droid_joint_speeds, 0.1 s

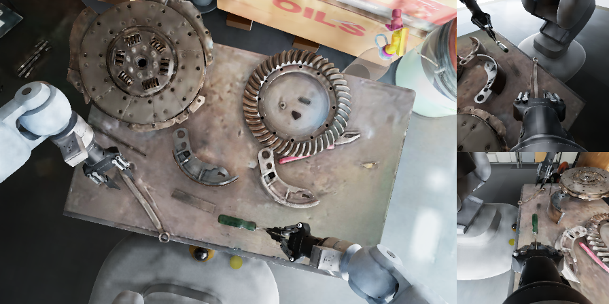R joints 5 17 -85 110 27 -1 -26, 253 -164 40, 0 61 -79, 100 0 0, 6. L joints 24 -32 28 -90 -3 -22 82, 280 217 49, -40 -42 -82, -73 68 0, 41. Camera 362 -36 995, 6 2 -100, 25 -97 -1

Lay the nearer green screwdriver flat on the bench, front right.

[-0.07, 0.08, -0.03, -0.10, -0.01, 0.07, 0.08, 1.00, 0.05, -0.03, 0.04, 0.00, 0.08, 0.02, -0.11, 0.61]
